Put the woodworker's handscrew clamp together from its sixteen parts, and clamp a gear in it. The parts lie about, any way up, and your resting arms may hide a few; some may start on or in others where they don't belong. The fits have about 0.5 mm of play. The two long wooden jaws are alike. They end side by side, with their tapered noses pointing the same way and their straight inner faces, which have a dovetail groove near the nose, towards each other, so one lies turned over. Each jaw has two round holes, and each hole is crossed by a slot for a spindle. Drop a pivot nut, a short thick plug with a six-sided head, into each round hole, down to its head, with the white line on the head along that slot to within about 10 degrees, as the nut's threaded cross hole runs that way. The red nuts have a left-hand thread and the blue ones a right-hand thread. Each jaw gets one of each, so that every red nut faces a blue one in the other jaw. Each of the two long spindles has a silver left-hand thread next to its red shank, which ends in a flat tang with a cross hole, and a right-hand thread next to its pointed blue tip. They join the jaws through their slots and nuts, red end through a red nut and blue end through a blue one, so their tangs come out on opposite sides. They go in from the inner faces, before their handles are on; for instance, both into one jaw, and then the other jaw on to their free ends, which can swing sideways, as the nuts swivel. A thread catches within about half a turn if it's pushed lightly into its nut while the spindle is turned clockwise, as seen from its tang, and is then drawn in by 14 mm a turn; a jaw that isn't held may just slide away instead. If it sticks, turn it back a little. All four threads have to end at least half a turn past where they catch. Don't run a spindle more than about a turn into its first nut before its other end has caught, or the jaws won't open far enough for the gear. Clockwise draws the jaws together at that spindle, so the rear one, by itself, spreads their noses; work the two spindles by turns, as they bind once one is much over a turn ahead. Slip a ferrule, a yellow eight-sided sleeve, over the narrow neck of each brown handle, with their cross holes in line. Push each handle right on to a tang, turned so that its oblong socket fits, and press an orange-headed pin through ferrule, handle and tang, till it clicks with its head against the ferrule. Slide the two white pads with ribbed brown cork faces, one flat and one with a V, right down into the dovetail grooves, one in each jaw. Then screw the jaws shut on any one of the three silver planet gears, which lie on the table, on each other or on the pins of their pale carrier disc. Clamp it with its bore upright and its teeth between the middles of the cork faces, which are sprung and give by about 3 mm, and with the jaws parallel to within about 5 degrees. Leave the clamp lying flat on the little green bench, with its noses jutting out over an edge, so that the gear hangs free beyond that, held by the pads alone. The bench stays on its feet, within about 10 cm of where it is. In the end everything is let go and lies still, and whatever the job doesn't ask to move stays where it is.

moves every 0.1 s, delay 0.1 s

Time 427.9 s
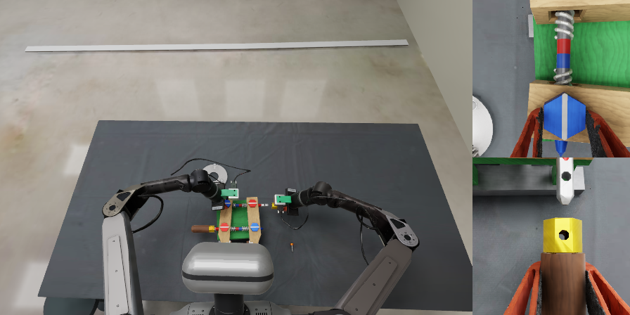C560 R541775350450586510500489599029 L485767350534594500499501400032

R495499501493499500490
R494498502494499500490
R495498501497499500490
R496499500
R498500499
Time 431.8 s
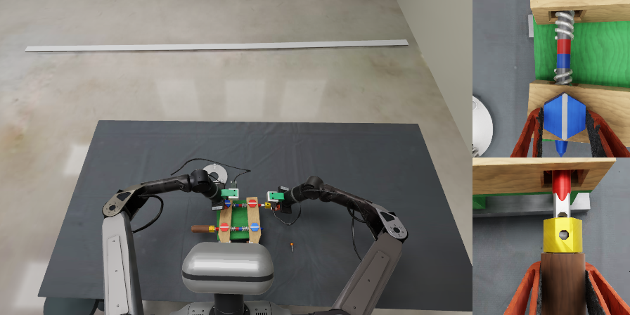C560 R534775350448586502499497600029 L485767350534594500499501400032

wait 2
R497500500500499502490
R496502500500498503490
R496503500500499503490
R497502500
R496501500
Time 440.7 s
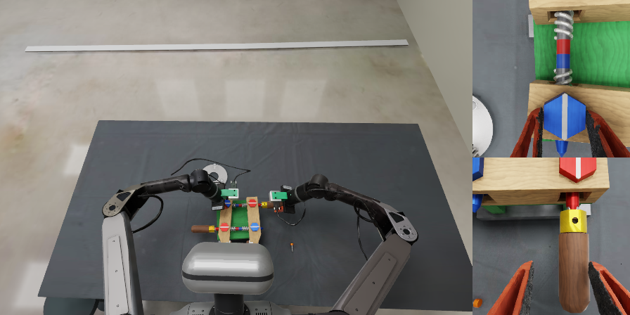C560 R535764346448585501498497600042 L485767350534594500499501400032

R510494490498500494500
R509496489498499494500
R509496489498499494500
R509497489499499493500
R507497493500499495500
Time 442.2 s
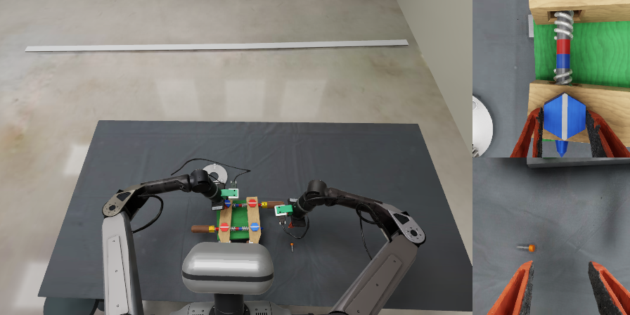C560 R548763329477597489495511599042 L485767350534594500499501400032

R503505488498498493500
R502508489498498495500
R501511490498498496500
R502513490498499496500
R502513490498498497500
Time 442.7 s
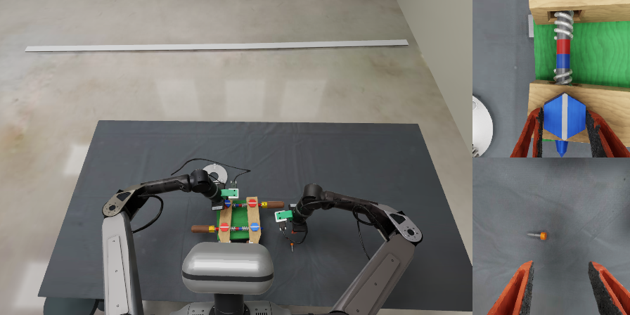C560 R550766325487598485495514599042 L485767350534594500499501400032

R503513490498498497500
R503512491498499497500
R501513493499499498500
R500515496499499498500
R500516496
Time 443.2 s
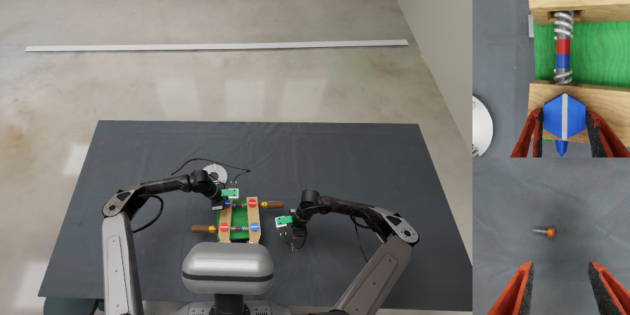C560 R552772321491598484495516599042 L485767350534594500499501400032

R499515496498499498500
R500514497
R499513498499499498500
R499511498
R499510498
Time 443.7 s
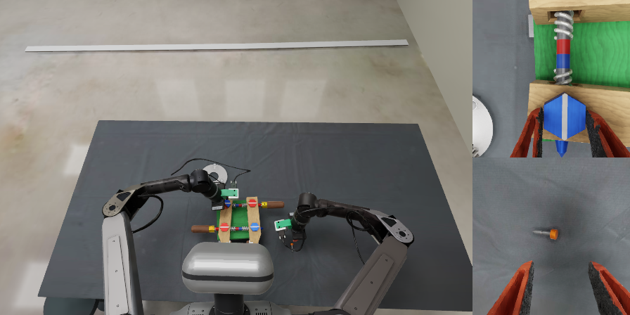C560 R553778320494598482495518598042 L485767350534594500499501400032

R499510498499499499500
R499509499
R498506499
R499505499
R499506499500500499500
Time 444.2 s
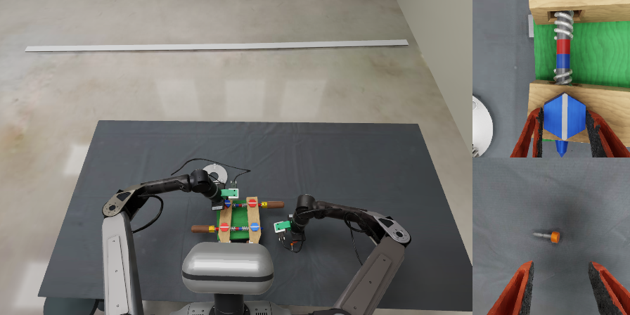C560 R553781319496598481494519598042 L485767350534594500499501400032

R499507500
R498506500
R498505499499499499500
R499505499
R498505500
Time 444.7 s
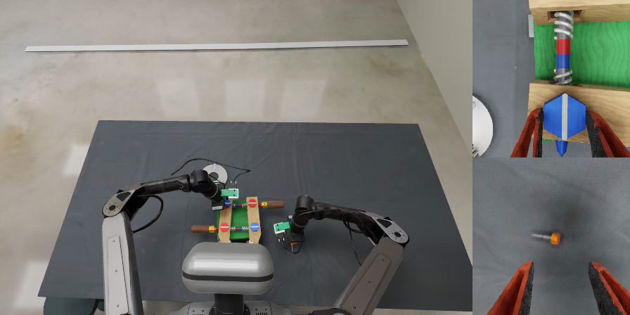C560 R554784319497598481495519598042 L485767350534594500499501400032

R499504500
R498504500
R498504500
R498504500
R498504500500499499500
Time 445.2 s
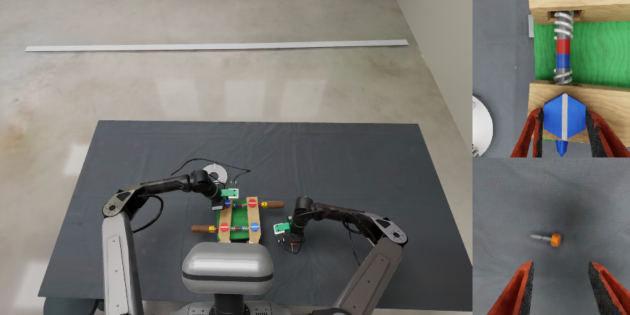C560 R554785318498598480495520598042 L485767350534594500499501400032

R499504500
R498503500
R499503500
R498503500
R498504500
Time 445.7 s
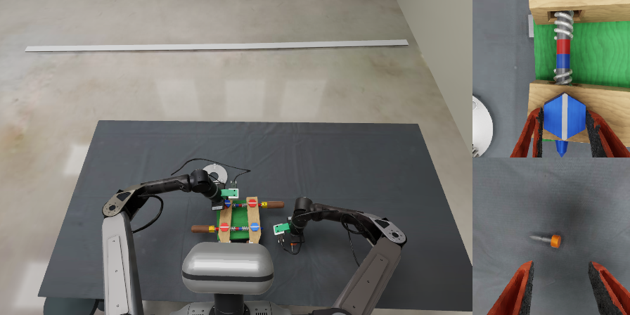C560 R554786318498598480494520598042 L485767350534594500499501400032

R498504500
R499503500
R498502500500523495500
R498501501500546490500
R498501502500551489500
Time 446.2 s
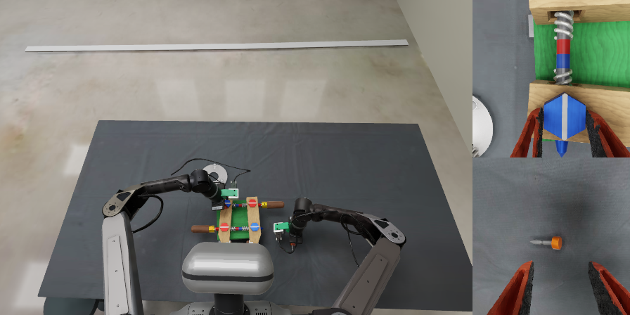C560 R554787318499598480520520596042 L485767350534594500499501400032

R498501501500551490500
R499501501500551490500
R499500501500551490500
R500500501500552490500
R500500501500552489500
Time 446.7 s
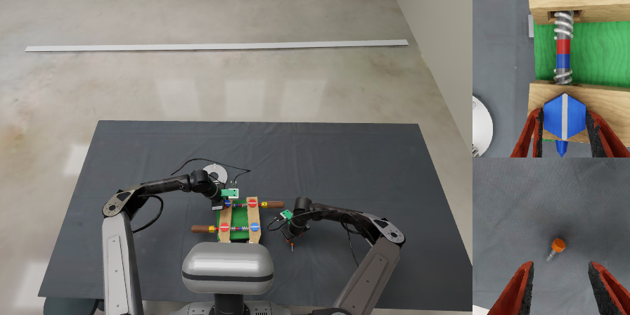C560 R553787318499598480594507534042 L485767350534594500499501400032

R501500501500529494500
R501500501500506499500
hold
hold
hold
R500506500500499500487
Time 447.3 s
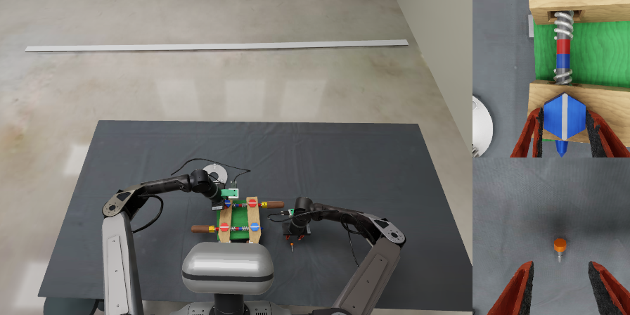C560 R553787318499598480600500499042 L485767350534594500499501400032

R500512499500497500487
R499516497500496500493
R498513496
R496513496
R496514497
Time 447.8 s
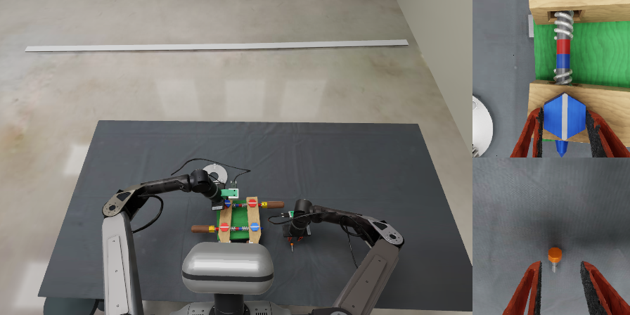C560 R555792318501598480600500502030 L485767350534594500499501400032

R496516496
R496515496
R496513496
R496513496
R497508497
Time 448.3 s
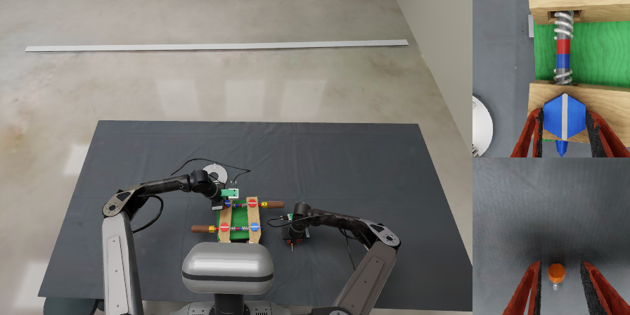C560 R555798316501598480600499502030 L485767350534594500499501400032

R496504498
R496501500500499501471
R496501500500499501471
R497501500500499501485
R497501500500499501489
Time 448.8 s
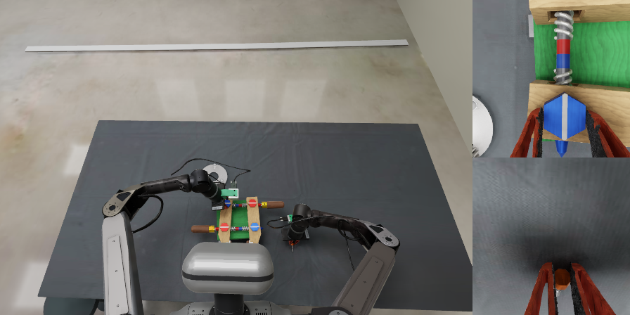C560 R554800316501598480600500502012 L485767350534594500499501400032

R497501500500500500489
R497501500500500500489
R498495500
R500489499
R502484499
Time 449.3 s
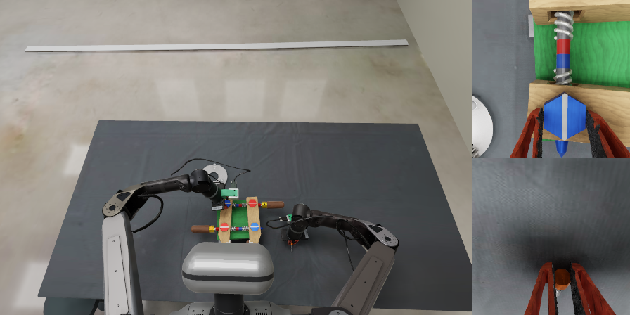C560 R553799316500598480600500503012 L485767350534594500499501400032

R503481501
R506485502
R506486502
R505484500
R505481501
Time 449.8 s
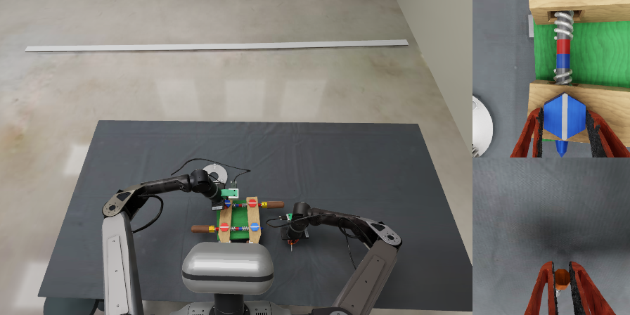C560 R552793315499598480600501503012 L485767350534594500499501400032

R505481502502500500490
R505481502
R505481501
R505483501
R505483501502500499490
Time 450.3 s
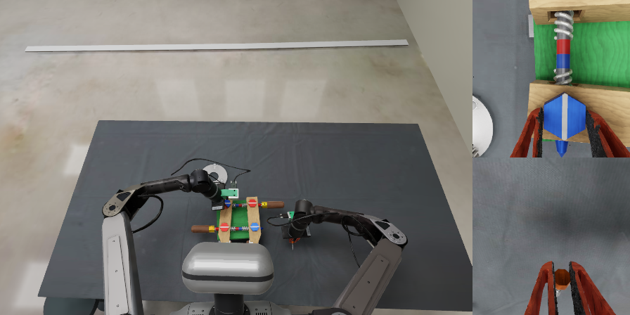C560 R552786315499598481600502504012 L485767350534594500499501400032

R505482501
R505481501
R505481502
R505481501502500499490
R505482501
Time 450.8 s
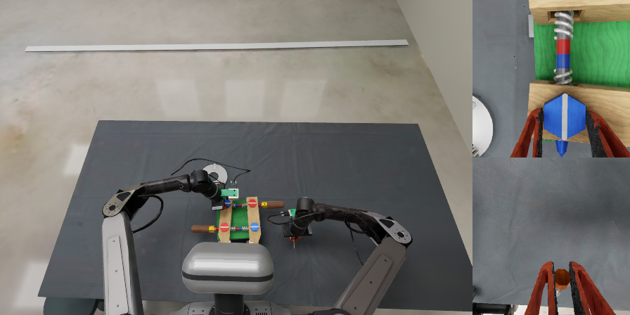C560 R552779315499598482600502504012 L485767350534594500499501400032

R505482501502500500490
R505484501
R504484501
R503483502502501499490
R503482502
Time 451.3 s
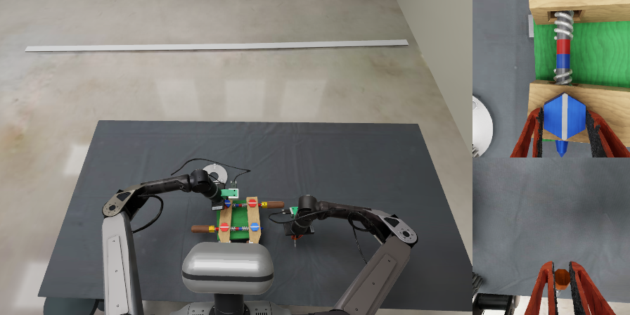C560 R552772316498599484600503505012 L485767350534594500499501400032

R503481502502500499490
R504481502
R504481502502500500490
R504482503
R504486502
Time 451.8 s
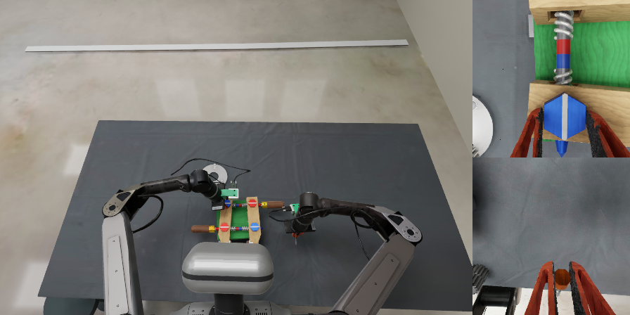C560 R552764316498599486600503505012 L485767350534594500499501400032

R500488504503500500490
R497487505504499500490
R495486506504499500490
R495486506504499500490
R494488508510496502490
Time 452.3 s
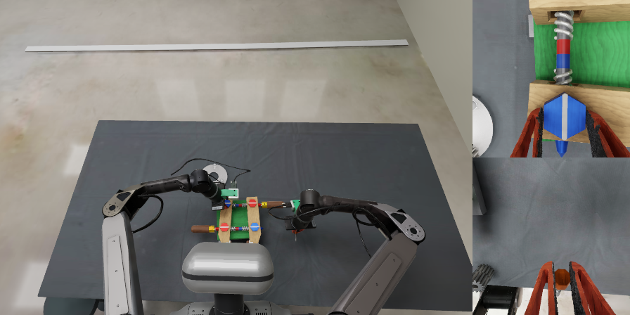C560 R551759319497599490600503505012 L485767350534594500499501400032

R494489510515495504490
R498492506511497503490
R499493506510498502490
R495493510514497504490
R496494507511497503490
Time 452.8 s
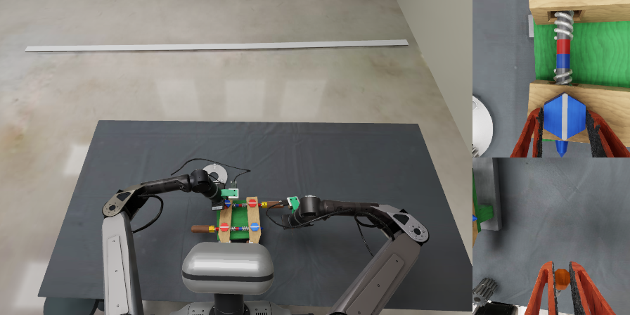C560 R547756323492599510599507514012 L485767350534594500499501400032

R497496506511498503490
R494497509514497504490
R496499505510497503490
R496501505509498502490
R494500509511498503490
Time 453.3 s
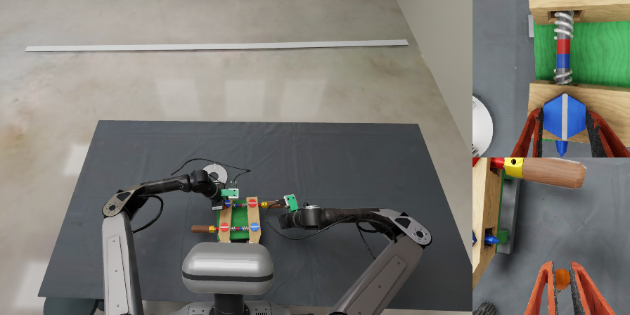C560 R543754328485594530597509521012 L485767350534594500499501400032

R493500507511497503490
R493500507511497503490
R493501507511497504490
R494501507510497503490
R494502506510497503490
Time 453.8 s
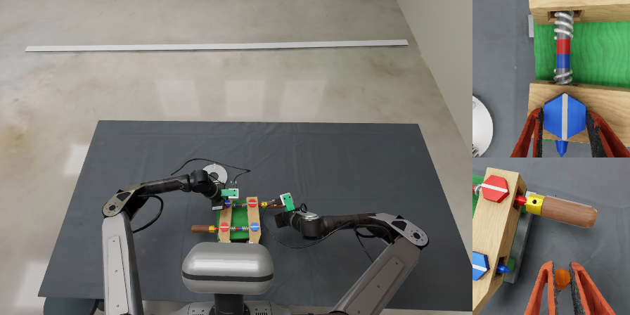C560 R538753334477585548595509529012 L485767350534594500499501400032

R493501507511497503490
R493502506511497503490
R494502507511497503490
R494503508510497503490
R495503508510497503490
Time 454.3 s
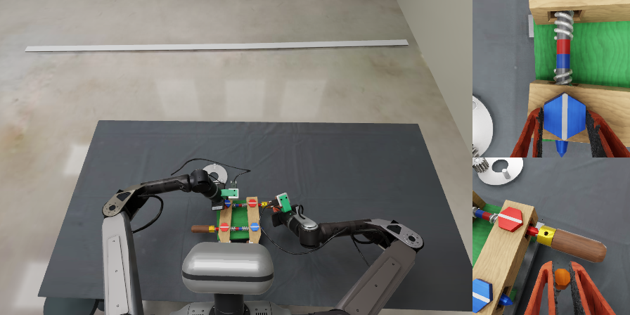C560 R533753340469571564593507537012 L485767350534594500499501400032

R494503508510497503490
R495503509510498503490
R494503508510498503490
R497503504506499501490
R497504503505499501490
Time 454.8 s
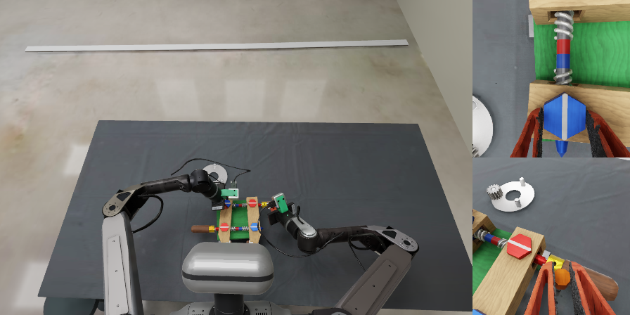C560 R528752344462556574590505543012 L485767350534594500499501400032

R494501507508498502490
R494502506508497503490
R495503505507498502490
R499503503504500501490
R498504502504499501490
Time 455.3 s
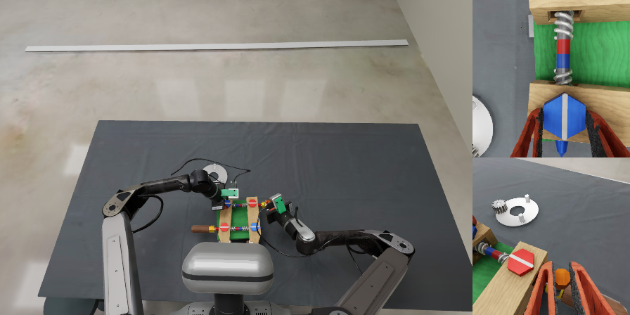C560 R526753347457544579588502547012 L485767350534594500499501400032

R497503503506498501490
R498505503505499501490
R498505503504499502490
R497504503504499502490
R499504502
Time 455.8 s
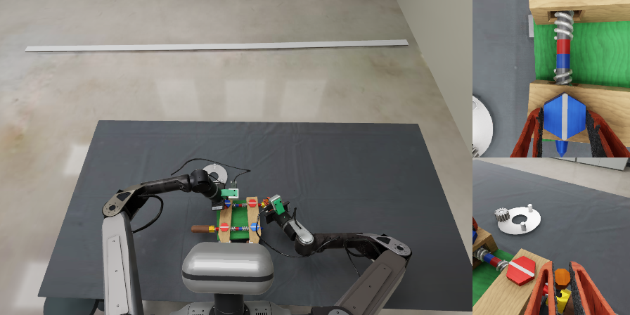C560 R524754349454535581587500550012 L485767350534594500499501400032

R500504500
R500503500501500500490
R500503501
R500503501
R500502501
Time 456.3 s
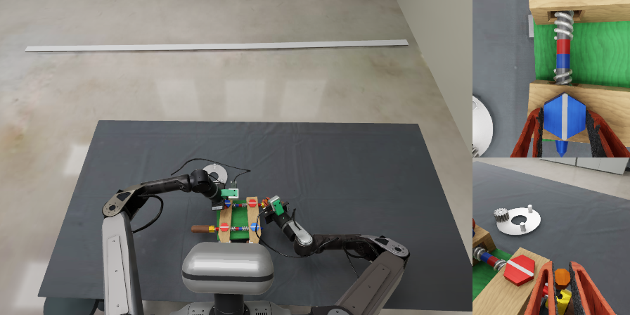C560 R523756350453534582587499550012 L485767350534594500499501400032

R500502501
R501502501
R501502500
R501501500
R500501501
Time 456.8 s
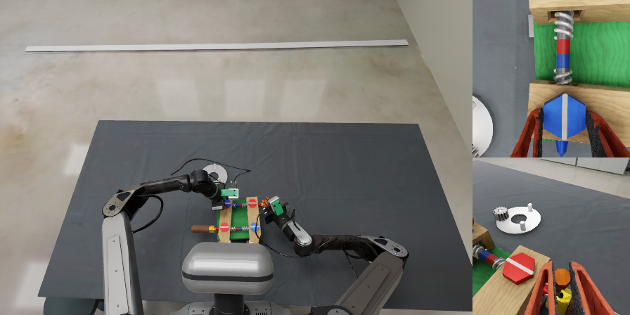C560 R523757350453534582586499550012 L485767350534594500499501400032

R500501501
R500501501
R501502501501500501490
R501502501
R502503501
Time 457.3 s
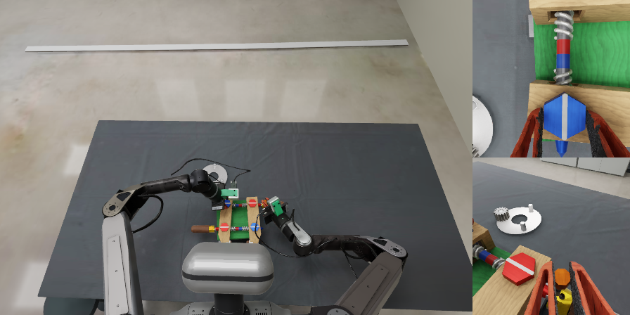C560 R523758350453533582586499551012 L485767350534594500499501400032

hold
hold
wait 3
R500501500
R500503500
R500505500
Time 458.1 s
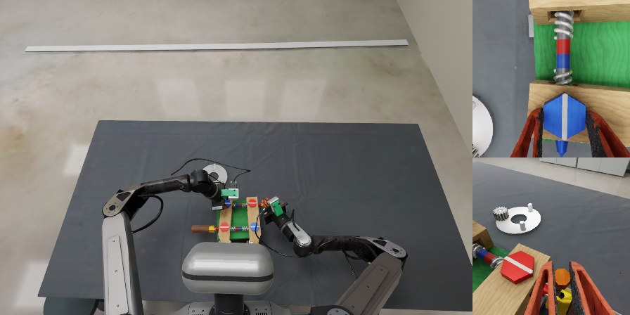C560 R523759350453533582586499550012 L485767350534594500499501400032

R500505500
R499504499
R499504499
R499503499
R499503500
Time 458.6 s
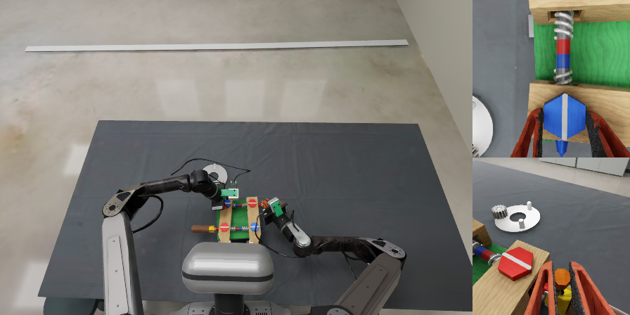C560 R523761350453533582587499550012 L485767350534594500499501400032

R499503500
R500504500
R500504499
R500505499
R500506499
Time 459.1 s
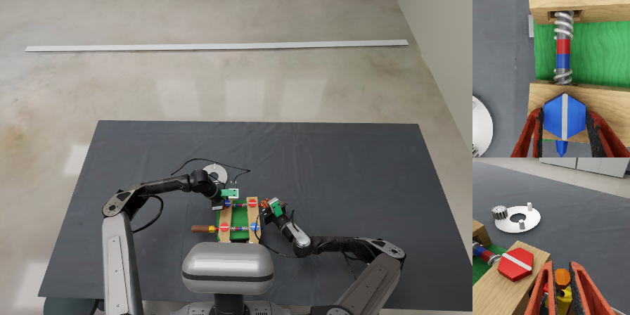C560 R523761350453532582586498550012 L485767350534594500499501400032

R500507499
R501507499
R501508499
R501509498
R501510498
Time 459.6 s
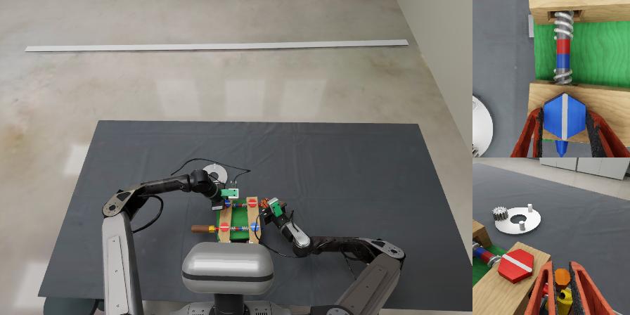C560 R523761351452531582586498551012 L485767350534594500499501400032

R502510498
R502510498
R502510498497501499490
R502510498497501499490
R501510498497501500490
R501509497497500500490
R502509497497500499490
R502509498497501499490
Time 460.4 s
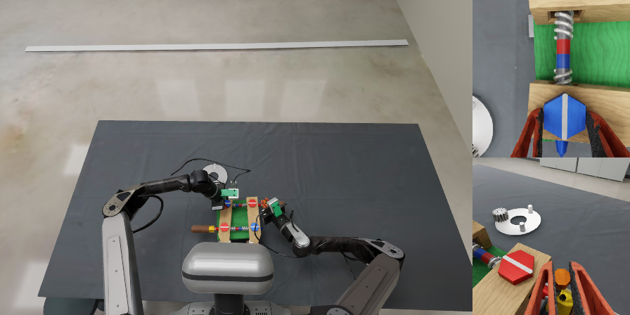C560 R522761351452530583586498551012 L485767350534594500499501400032

R502509498497501500490
R502509497497501500490
R502509498497501499490
R502509498497500499490
R501509497497500500490
R502509498497501500490
R504505498497501499490
R504502498497501499490
R503499497497500500490
R502496497
R503494498
R503491500
R503491501
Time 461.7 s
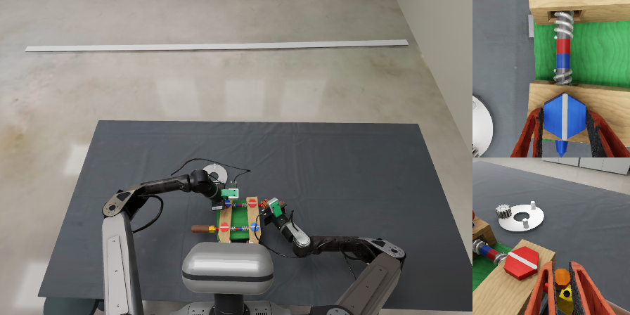C560 R522761349451534581586501551012 L485767350534594500499501400032

R503489503503501499490
R503489504503501499490
R502489504503500500490
R502489504504500500490
R502489504504500500490
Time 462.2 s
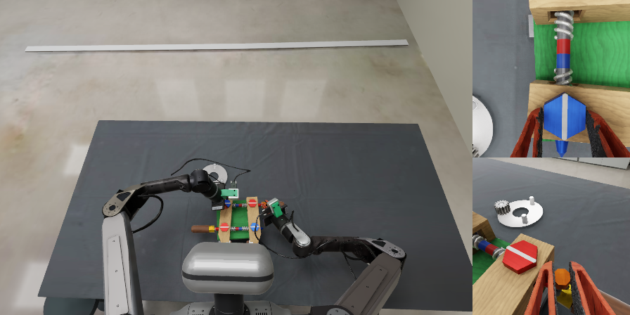C560 R523762349453535581586501550012 L485767350534594500499501400032

R501492503
R500494501
R500497500
hold
hold
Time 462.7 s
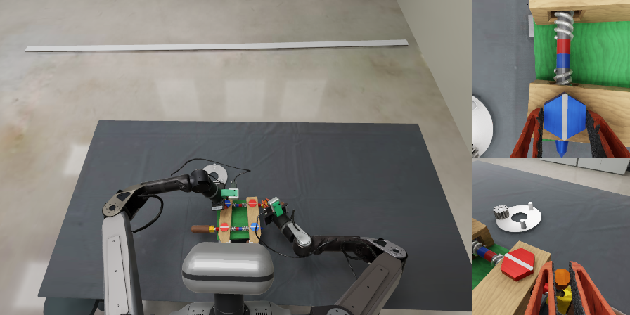C560 R523760350453533582586500550012 L485767350534594500499501400032

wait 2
R499501500
R499502501
R498502501
R498502501
R498503501
R498503501
R497502500
R497501499
R497501499
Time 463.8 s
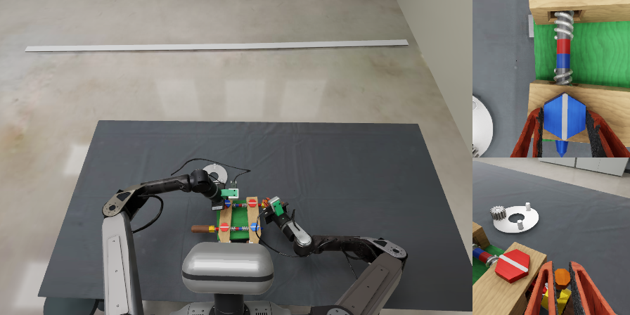C560 R524760351453533582587499550012 L485767350534594500499501400032

R497501499
R497501499
R497501500
hold
hold
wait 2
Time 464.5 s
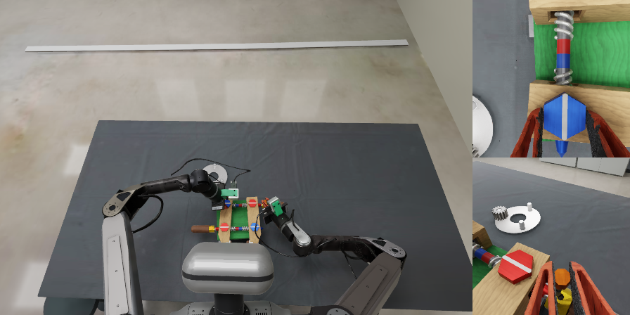C560 R523760351453533582586499550012 L485767350534594500499501400032

hold
R501500500
R501500501
R502500502
R503500503
R503500502
R503500501
hold
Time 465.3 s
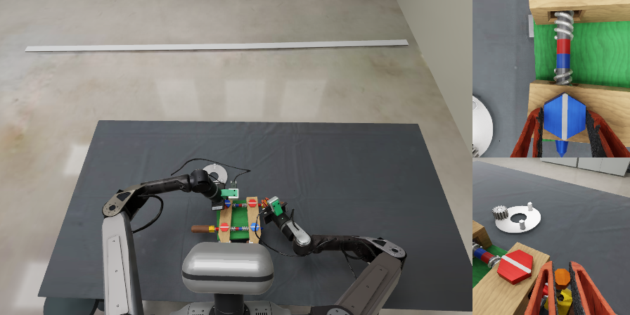C560 R523760351452533582586499551012 L485767350534594500499501400032

R502500501
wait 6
R500501500
R501503500
R501503499
R501503500
R500503499
R499503499
